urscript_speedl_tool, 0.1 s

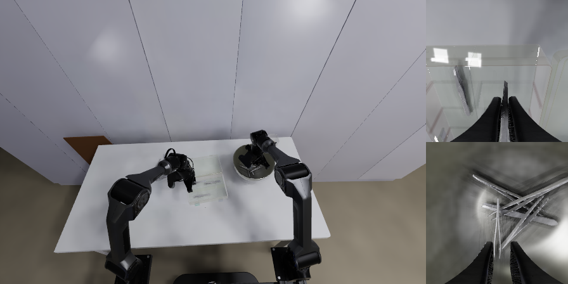R 214 853 530, 11 99 0, -54 6 84, 15. L -110 852 427, 23 97 2, -17 2 99, 6. Camera 913, -1 78 62, 100 1 0

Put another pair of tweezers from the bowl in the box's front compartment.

speedl(in_tool([-0.004, 0.008, 0.014, 0.07, 0.04, 0.01]), a=5) # right
rq_move(207) # right
speedl(in_tool([0.006, 0.004, 0.028, 0.00, 0.00, 0.00]), a=5) # left
rq_move(255) # left
